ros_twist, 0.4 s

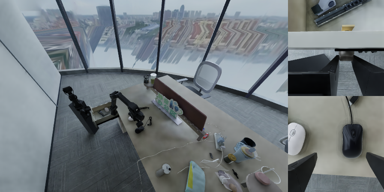R -103 -663 109, 11 -7 -99, -62 -78 -2, 83. L -34 102 -142, 31 -24 -92, -66 -75 -3, 18. Camera -640 -915 991, 72 23 -66, 31 -95 0

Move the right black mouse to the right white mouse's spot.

right_twist: {linear: {x: -0.066, y: -0.047, z: -0.005}, angular: {x: 0.00, y: 0.00, z: 0.01}}
right_gripper: {position: 0.084}
left_twist: {linear: {x: 0.000, y: 0.000, z: 0.000}, angular: {x: 0.00, y: 0.00, z: 0.00}}
left_gripper: {position: 0.013}
